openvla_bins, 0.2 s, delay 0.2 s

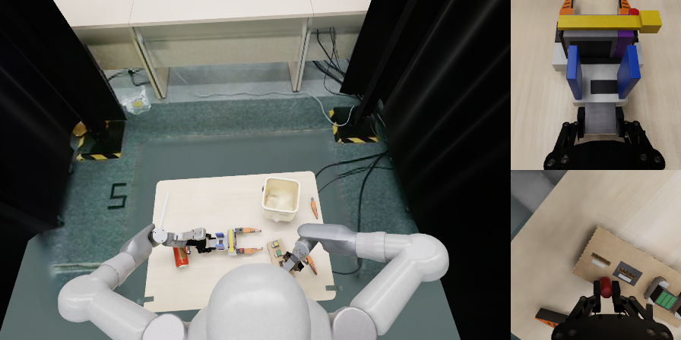R 145 402 1187, -16 62 77, -73 -60 33, 14. L -192 328 1268, 78 23 58, 8 88 -47, 36. Camera 1299, -2 -46 -89

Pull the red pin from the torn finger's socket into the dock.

128 128 128 128 129 127 105 128 128 128 128 128 128 0
